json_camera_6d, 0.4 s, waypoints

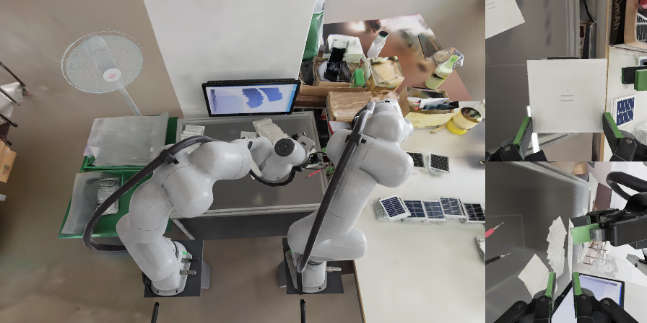R 381 -47 1200, -88 28 38, -46 -34 -82, 25. L 299 17 1206, 45 19 87, 88 -26 -39, 90. Camera 1246, -1 -46 -89
{"right": {"position": [0.381, -0.047, 1.200], "rotation": [0.103, 0.898, -0.428, -0.463, -0.338, -0.820], "gripper": 0.025}, "left": {"position": [0.299, 0.017, 1.206], "rotation": [-0.154, -0.945, 0.290, 0.880, -0.265, -0.395], "gripper": 0.090}}

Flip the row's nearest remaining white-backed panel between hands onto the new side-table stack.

{"right": {"position": [0.363, -0.054, 1.202], "rotation": [0.034, 0.888, -0.458, -0.475, -0.389, -0.789], "gripper": 0.025}, "left": {"position": [0.300, 0.016, 1.207], "rotation": [-0.159, -0.943, 0.291, 0.881, -0.269, -0.390], "gripper": 0.080}}
